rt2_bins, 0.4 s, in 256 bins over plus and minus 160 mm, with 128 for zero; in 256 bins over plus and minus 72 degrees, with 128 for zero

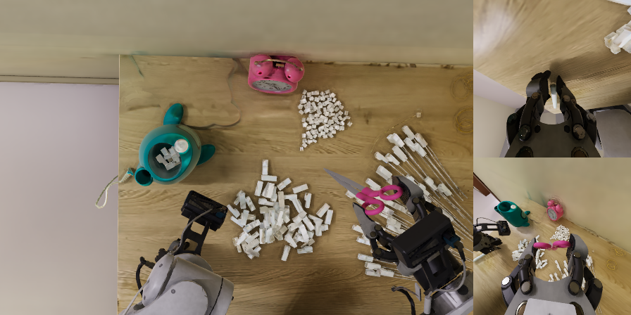R 509 -111 219, 73 51 -46, 56 -83 -2, 61. L 364 153 15, -8 3 -100, -43 -90 1, 10. Camera 612 150 949, -7 -9 -99, 1 -100 9

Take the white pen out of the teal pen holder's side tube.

0 128 128 128 128 128 128 213 128 128 128 128 128 128 255
